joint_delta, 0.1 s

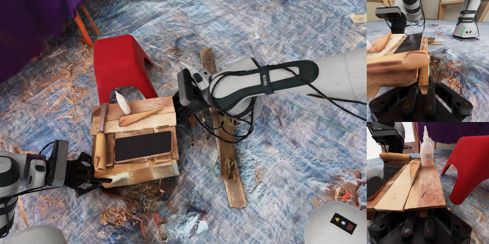R joints 133 -73 -119 -126 -13 167 -85, 507 89 63, -2 83 -55, 100 0 -4, 24. L joints -72 -46 117 -152 -1 136 129, 320 274 67, 2 -82 -58, -100 -2 -1, 24. Camera 13 9 856, 51 2 -86, -9 -99 -8

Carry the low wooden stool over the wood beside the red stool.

R504493497508484500482476 L487491514510501502497476
